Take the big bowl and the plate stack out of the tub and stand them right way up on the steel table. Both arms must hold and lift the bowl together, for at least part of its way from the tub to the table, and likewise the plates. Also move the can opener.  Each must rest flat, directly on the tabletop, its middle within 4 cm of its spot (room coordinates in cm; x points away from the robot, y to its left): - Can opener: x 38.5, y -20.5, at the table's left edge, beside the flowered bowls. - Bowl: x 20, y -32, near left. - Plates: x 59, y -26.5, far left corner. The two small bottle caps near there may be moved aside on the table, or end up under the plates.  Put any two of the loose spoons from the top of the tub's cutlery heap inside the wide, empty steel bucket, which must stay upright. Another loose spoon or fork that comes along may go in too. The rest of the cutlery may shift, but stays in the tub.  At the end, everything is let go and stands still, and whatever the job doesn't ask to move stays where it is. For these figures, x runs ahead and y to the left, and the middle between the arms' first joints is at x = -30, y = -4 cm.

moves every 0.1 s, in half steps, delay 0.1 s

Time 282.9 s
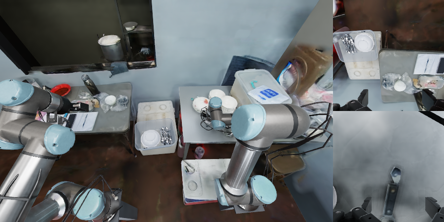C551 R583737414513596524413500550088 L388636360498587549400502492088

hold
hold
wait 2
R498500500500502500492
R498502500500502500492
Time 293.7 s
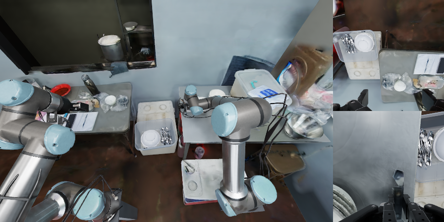C551 R537734442500596527400500499018 L388636360498587549400502492088

R501504504
hold
hold
hold
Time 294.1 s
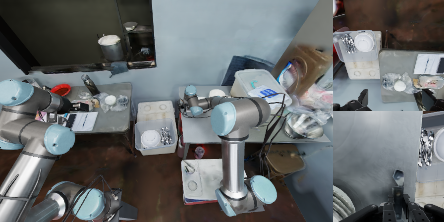C551 R537735442500596527400500499018 L388636360498587549400502492088

R500506498
R500512498
R500520498
R502526498
R501522496500500500516
R502516498500500500516
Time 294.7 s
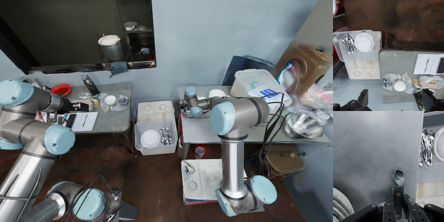C551 R537737443500596527400500499018 L388636360498587549400502492088

R502510498500500500516
R500506498500500500516
R499504496500500500514
R499502496
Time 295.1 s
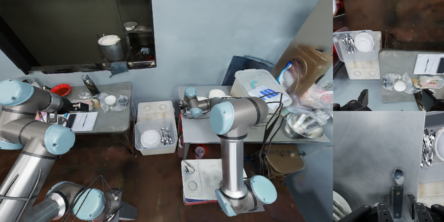C551 R537738443500596528400500499034 L388636360498587549400502492088

R499502496
hold
hold
hold
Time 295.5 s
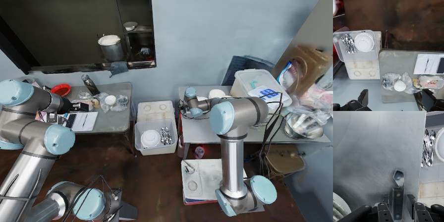C551 R537739442500596527400500499034 L388636360498587549400502492088

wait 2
R498468500500500500518
R496438501500500500518
R474404490500500500518
R452380479500500500517
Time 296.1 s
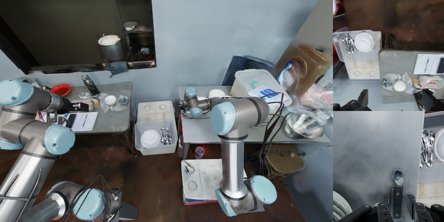C551 R537735442500596527400500499044 L388636360498587549400502492088

R455400480500500500507
R465428483
R480458491
R489478496
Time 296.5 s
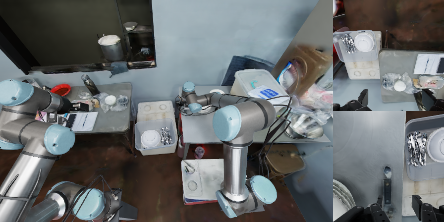C551 R532725440500596527400500499051 L388636360498587549400502492088

R496488499
R498492500
R500496502
hold
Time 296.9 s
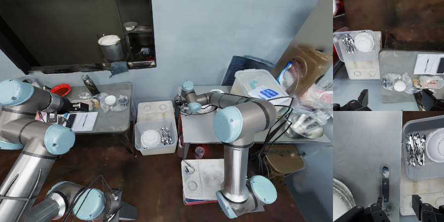C551 R531723439500596527400500499051 L388636360498587549400502492088

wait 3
R492508501502496498500
R464524501503484493500
R421552498506464487500
R367588490509442478500
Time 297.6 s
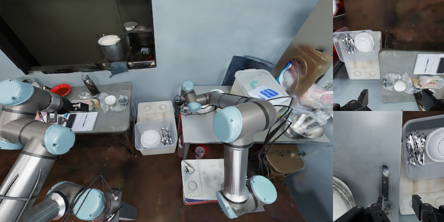C551 R530723439500596528400501497051 L388636360498587549400502492088

R314622475514420470500
R266656452517402463500
R307630456514420470500
R283652429517408465500
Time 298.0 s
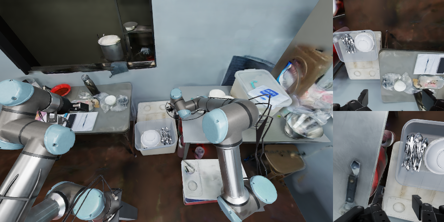C551 R510736437502594533406513468051 L388636360498587549400502492088

R342614441512434474500
R311642411515418467500
R285668374520404461500
R322642391517420467500
